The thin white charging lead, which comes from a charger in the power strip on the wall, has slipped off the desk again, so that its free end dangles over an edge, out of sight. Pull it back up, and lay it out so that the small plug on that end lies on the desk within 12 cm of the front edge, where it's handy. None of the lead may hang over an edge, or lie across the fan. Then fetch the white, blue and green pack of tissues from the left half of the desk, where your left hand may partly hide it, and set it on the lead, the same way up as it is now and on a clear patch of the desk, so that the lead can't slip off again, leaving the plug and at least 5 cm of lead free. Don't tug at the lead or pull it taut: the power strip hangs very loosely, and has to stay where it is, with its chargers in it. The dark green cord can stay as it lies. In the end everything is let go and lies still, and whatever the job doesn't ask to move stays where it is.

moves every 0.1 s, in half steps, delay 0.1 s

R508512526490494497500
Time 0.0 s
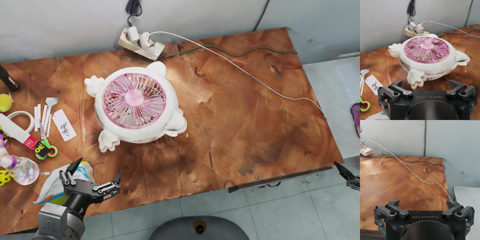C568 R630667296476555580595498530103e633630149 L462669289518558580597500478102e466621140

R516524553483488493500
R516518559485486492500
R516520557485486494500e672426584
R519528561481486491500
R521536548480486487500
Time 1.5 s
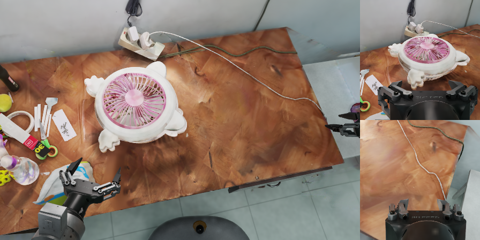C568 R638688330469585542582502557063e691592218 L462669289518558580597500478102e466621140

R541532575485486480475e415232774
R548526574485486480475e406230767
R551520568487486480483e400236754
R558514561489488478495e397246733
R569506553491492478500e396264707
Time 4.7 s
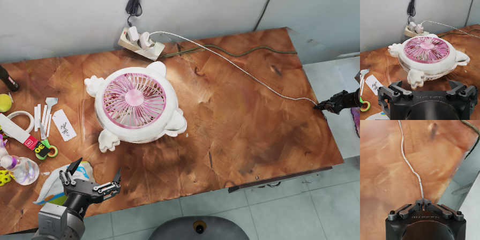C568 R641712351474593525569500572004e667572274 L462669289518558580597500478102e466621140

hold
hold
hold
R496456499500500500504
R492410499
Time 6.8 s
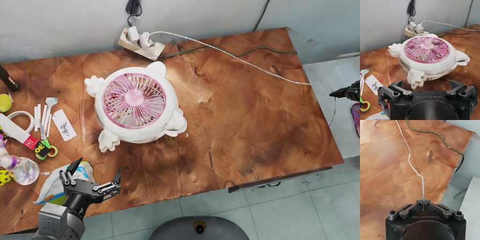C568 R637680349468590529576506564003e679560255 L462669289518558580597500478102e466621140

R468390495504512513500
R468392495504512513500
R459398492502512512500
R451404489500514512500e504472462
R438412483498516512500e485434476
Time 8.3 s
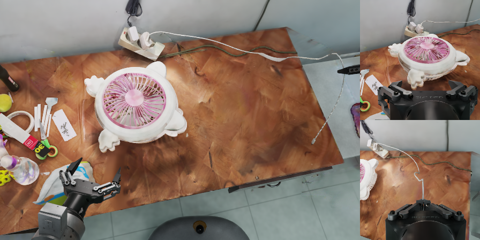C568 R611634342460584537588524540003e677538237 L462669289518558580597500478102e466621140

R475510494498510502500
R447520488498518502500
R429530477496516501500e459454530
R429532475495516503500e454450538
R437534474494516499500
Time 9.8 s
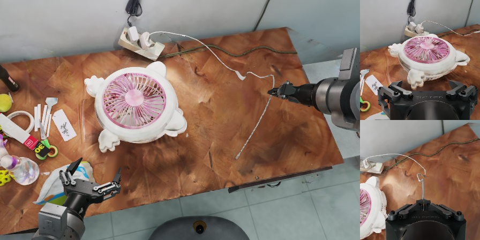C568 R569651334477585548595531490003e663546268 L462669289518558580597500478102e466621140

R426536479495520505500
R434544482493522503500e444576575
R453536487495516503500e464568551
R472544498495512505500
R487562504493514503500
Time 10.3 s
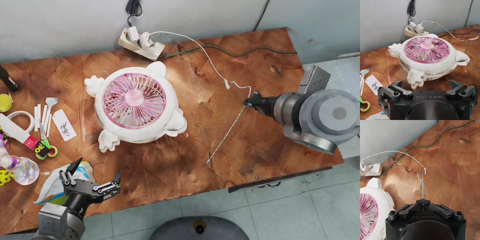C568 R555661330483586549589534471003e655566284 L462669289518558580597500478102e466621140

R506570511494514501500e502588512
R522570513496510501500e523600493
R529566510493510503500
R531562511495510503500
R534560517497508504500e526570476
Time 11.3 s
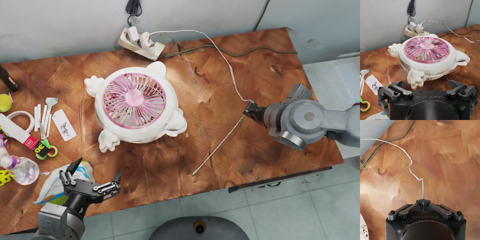C568 R568693336490589544583532455003e659595281 L462669289518558580597500478102e466621140

R530556504494508497500
R521544505494506497500
R517534509
R512528504498502498500e499526492
R508520501e501526490
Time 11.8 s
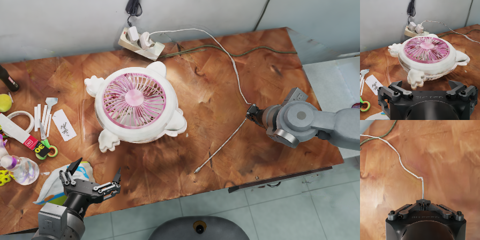C568 R573703338494591541582528450003e659602279 L462669289518558580597500478102e466621140

R504518499
R504516503
R502518502
R502516502
R500516500
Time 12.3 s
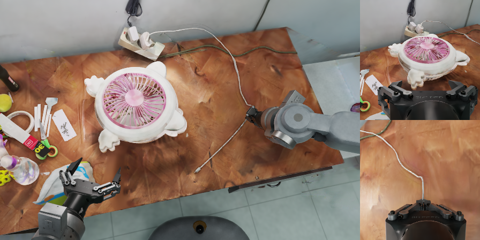C568 R574707338494591541582528449003e659606278 L462669289518558580597500478102e466621140

R500516500
R498514500
R500508500e499514494
R500504500e501512494
hold
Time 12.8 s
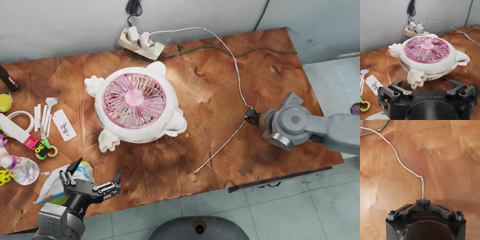C568 R574709338494591541582528450003e659607277 L462669289518558580597500478102e466621140

hold
hold
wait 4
R500500502498500500526
R500500500498500500526
R498500500500502500519
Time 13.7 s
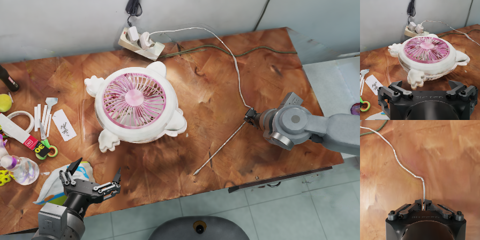C568 R574709338495591540582527449015e659608277 L462669289518558580597500478102e466621140

R496498499500500500505
R496500497
hold
hold
R502468486
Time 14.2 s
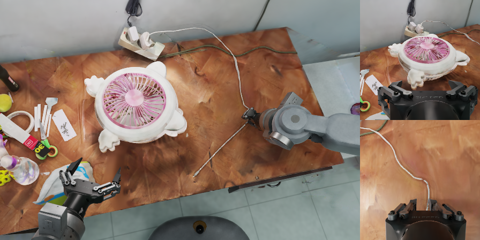C568 R574709338495591540582527449027e660607276 L462669289518558580597500478102e466621140

R504436474
R515426478504492499500
R527434484505486497500e543472468
R544444488505480493500e549472459
R547444495507478493500
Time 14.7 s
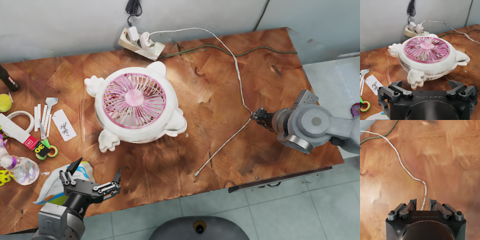C568 R578696333494591541586526456027e666602273 L462669289518558580597500478102e466621140

R533466499505488495500
R510488501
hold
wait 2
R527488494505490497500 L486502498493508503500
R552474490507482493500 L473504494487516504500
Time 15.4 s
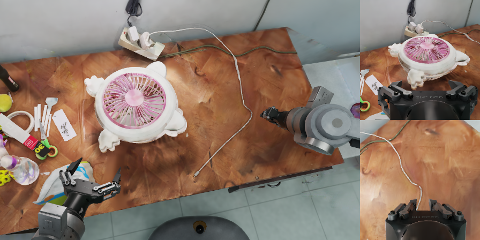C568 R584690332493590544591524465027e672597267 L462669289519558579597500476102e463620140

R567470486509482491500 L460506494485518506500e403452526
R563468487509480493500 L459510492483518506500e401438530
R565470483507480493500 L459512490483518508500
R567468488509482491500e544482409 L459510492483516508500
R563468485509480491500e538486405 L461508492483518506500e421434541
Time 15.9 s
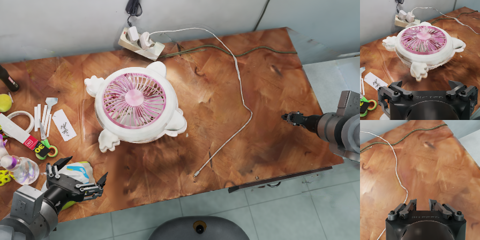C568 R599682329491587549597518485027e683589250 L455671287529570566592500460102e443610148

R563470483509480493500 L460506494483518506500e423424545
R565470483509482493500 L457510492483518508500
R567468486509482493500 L461508492485518506500
R565468485509480493500 L458508494485516506500
R567470486509482491500 L458508494483516506500e452440553
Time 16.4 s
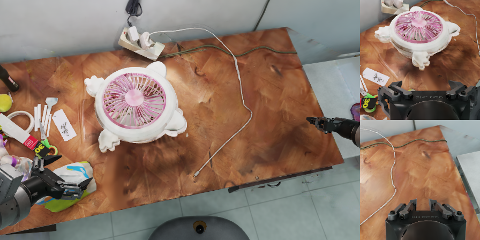C568 R615674325487583554599511506027e690585227 L446672285536580549583497445102e426596160

R542482492505492495500 L453508493481522507500e446434567
R514492498 L445510490476526509500
L440508493476526509500
L440508493476526509500
L440510493476524509500
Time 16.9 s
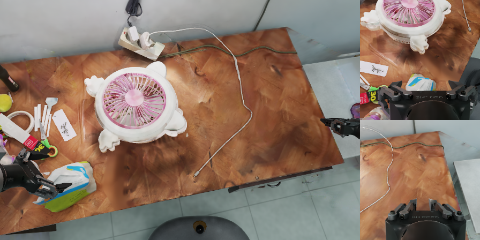C568 R622671324487582556599508512027e691582217 L435674282539589524569489428102e414585177

L442510493478524509500
L464506497487514504500
L480516499
L487528494498500502500
L491530493e499510506
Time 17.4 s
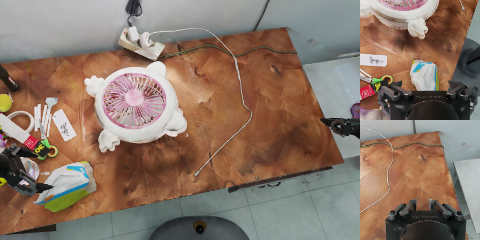C568 R621671324486582556599508512027e691582216 L426677280537593508559483421102e410582190

L493524495498502500500e499512506
L494518497
L492514497
L494512499
L494512499500502502500
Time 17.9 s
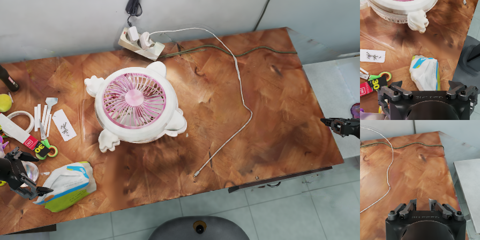C568 R621671324486582556599508512027e691582216 L425682279537593506558482421102e409583191

L494514497
L497514495
L497510495
L498504498
hold
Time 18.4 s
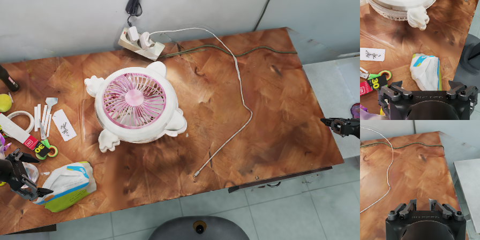C568 R621671324486582556599508512027e691582216 L424685279536593506558483420102e409583192

hold
hold
L514516504493502507500
L527530508488504514500
L536540505490508511500
L529548498493506505500
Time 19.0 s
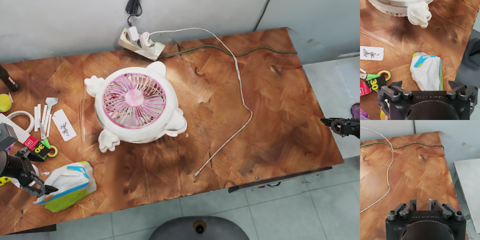C568 R621671324486582556599508512027e691582216 L427689280530595501558482420102e408582197

L518556490
L513558492
L505542491
L505524495
L506518501
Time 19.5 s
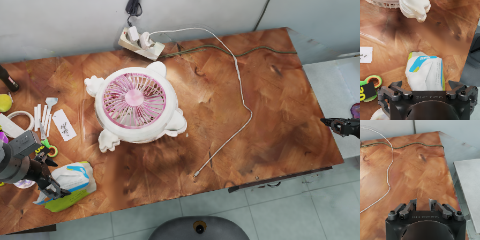C568 R621671324486582556599508512027e691582216 L431701279529596498557481420102e407582204

L506520499e499508506
L502512498500500500460e500508500
L500502502502498500460
L499498504502498500460
L498500502500500500460
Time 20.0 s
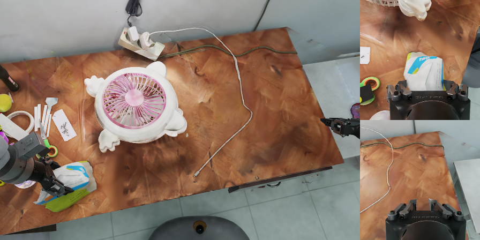C568 R621671324486582556599508512027e691582216 L432704279529596498557481420080e407583205

L498500502500500500460
L498500500500500500460
L508476499
L518454499
L530440504
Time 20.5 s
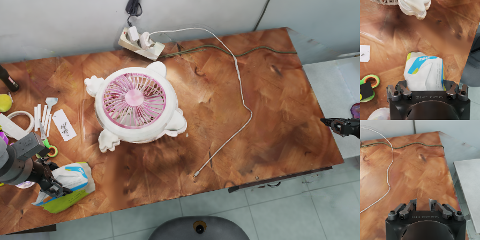C568 R621671324486582556599508512027e691582216 L432701278528596498558481420080e407583203

L532440505
L519464505
L511488506
L504498501
L504498501
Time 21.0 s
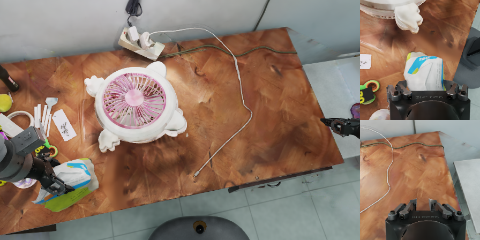C568 R621671324486582556599508512027e691582216 L436693279529596498557481420080e408584198

L504498501
L504498501
L504498501
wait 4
L528490490502498488490
L556480480506496477490
L548484479505494479490
L551486483503494480490
L563486485504496476490
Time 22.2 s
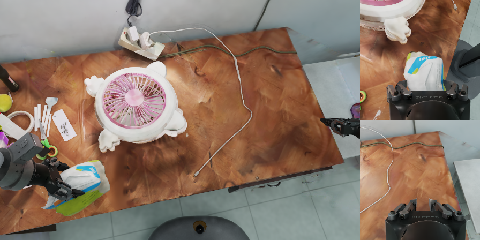C568 R621671324486582556599508512027e691582216 L445689276542591502557475421080e409586192

L557490486505496481490
L555496494503498490490
L566496502
L572496503500500498490
L572498505501500496490e493488523
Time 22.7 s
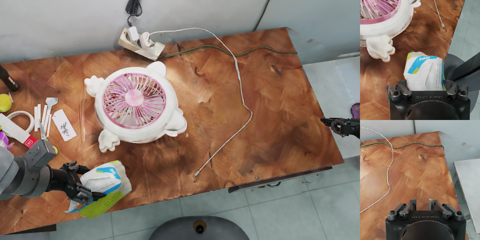C568 R621671324486582556599508512027e691582216 L461687275552585506556471422080e410587190

L572500505e491484533
L572502505
L548502501
L548502501498502498490
L557502510
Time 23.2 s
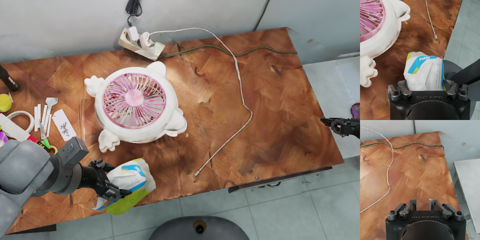C568 R621671324486582556599508512027e691582216 L477687277554584506555470422080e408584196

L572500509501500496490
L546500503
L544502504
L556502516
L571502515500502498490
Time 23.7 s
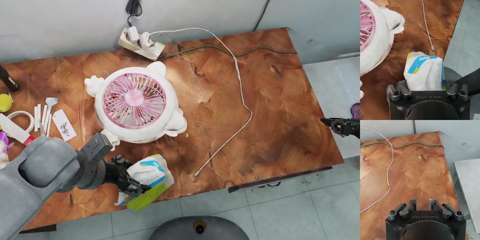C568 R621671324486582556599508512027e691582216 L492687280555583507556469423080e407583207

L542502506
L539504508498500502490
L554506518497494504490
L568504520
L537504508
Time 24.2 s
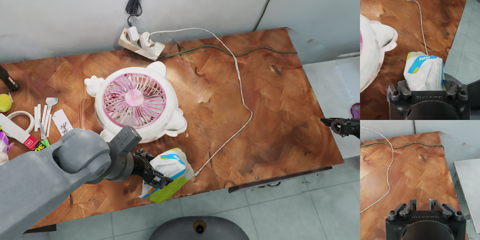C568 R621671324486582556599508512027e691582216 L506687285555583507557469424080e408579224

L536504517497494506490
L548506529497486510490
L564502532499492510490
L536504513497496506490e528474573
L535504521497494508490e537466578
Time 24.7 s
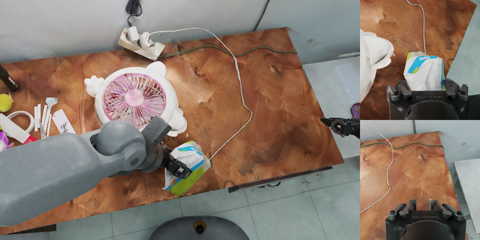C568 R621671324486582556599508512027e691582216 L519687291550586509564470429079e413577244

L539510538496488512490
L556504547499490510490
L530506531499494506490e545474565
L532504531499494506490e553468566
L539508540498488512490
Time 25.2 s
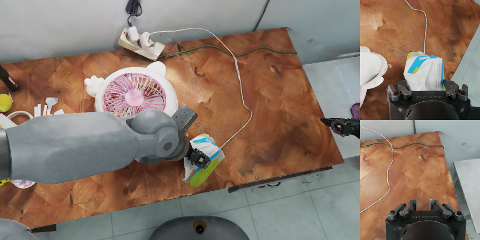C568 R621671324486582556599508512027e691582216 L530689298542590509572473436079e427570265

L555504551498488512490
L533504533499494506490
L531506537501492506490e558480545
L542510543497488510490e580476558
L555504555498490512490
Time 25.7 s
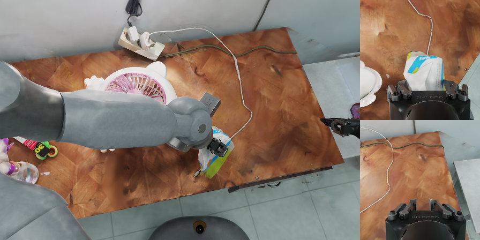C568 R621671324486582556599508512027e691582216 L541690306535593510579476443079e441567279

L528502543501492508490
L529510535499492506490
L531522533497490508490
L539518536499492506490e570496533
L516524527501494504490e545498521
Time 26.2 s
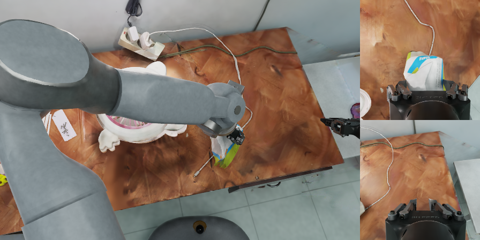C568 R621671324486582556599508512027e691582216 L552692314528596510584481450079e457566289

L500528516
L495532507
L499526504
L499520506
L497518504
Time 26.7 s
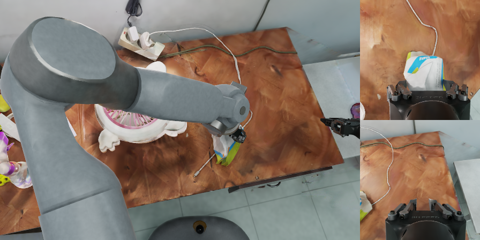C568 R621671324486582556599508512027e691582216 L553698317526596511585482451079e463568292

L498514502e514496504
L497512504e514494504
L497512508
L497514508
L498512502
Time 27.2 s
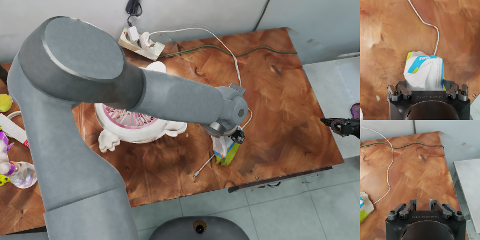C568 R621671324486582556599508512027e691582216 L553701317526596511585482451079e465568293

L498506502
L497502504
L497502504
hold
hold
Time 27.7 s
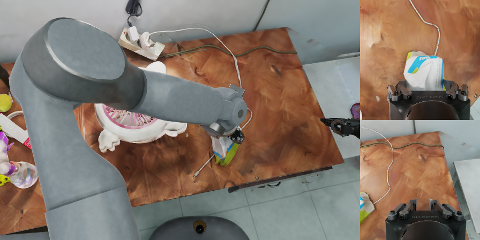C568 R621671324486582556599508512027e691582216 L553702317526596511585482451079e466569293

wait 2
L500500500500500500523
L500500500500500500523
L500500500500500500519
L500500500500500500506
hold
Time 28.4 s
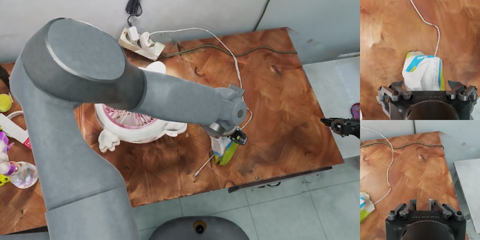C568 R621671324486582556599508512027e691582216 L553702317526596511585482451100e465568293

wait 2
L490468497
L483438493
L483418493
L486420488
L488420488
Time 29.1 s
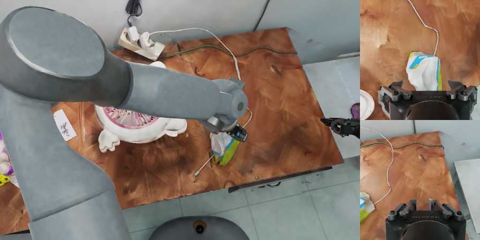C568 R621671324486582556599508512027e691582216 L550690316526596511586482451101e461561290

L488420488
L495450491
L499484496
L499500494
L499500496
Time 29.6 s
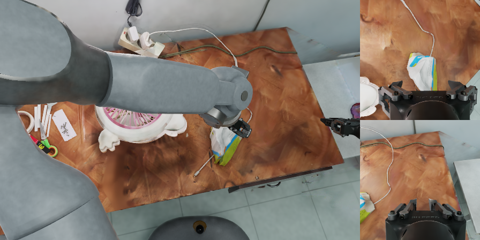C568 R621671324486582556599508512027e691582216 L548678315526596512585482451101e456553285

L499500496
hold
hold
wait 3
L473488504506496499500
L445476506510492499500
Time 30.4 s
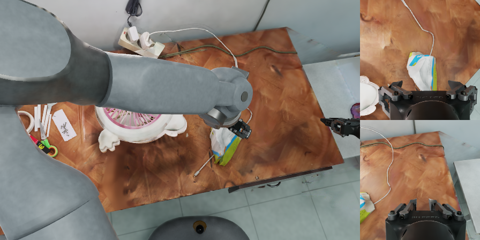C568 R621671324486582556599508512027e691582216 L547678315526596512585483451101e454553284

L433472502512490500500
L464482499508496499500
L462484496508496499500
L447476502510492499500
L433474502512490500500e446482443
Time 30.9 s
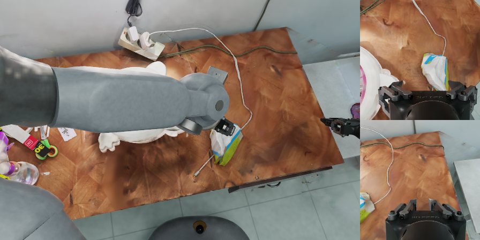C568 R621671324486582556599508512027e691582216 L531671317525594524589487457101e441550273

L464484499508496499500e473484466
L462488494506494499500
L443484500512490500500
L431484500512486500500
L434488492510484499500
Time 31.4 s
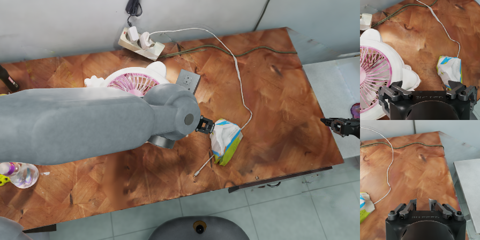C568 R621671324486582556599508512027e691582216 L519667318523591534592491462101e430549261

L432490494512480502500
L433492490512480502500
L463496490506490501500
L463498492504490501500
L442496497510484501500
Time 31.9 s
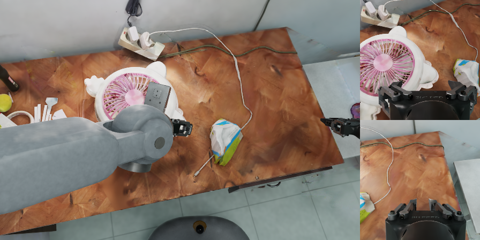C568 R621671324486582556599508512027e691582216 L503665317516588545597495476101e419554246

L428500491512478502500
L461500490506488499500
L463500490506488499500e474544446
L440498493510482501500
L434504484510480501500
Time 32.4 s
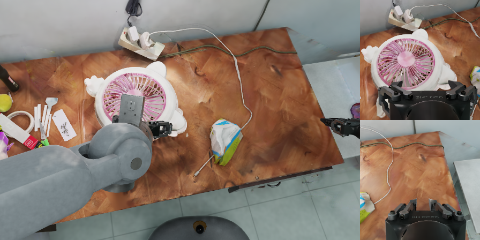C568 R621671324486582556599508512027e691582216 L488664316507584554599498490101e411565229

L436504482512480502500
L437506476510478499500
L443506477510480499500
L443506477510482499500
L440510471510482501500
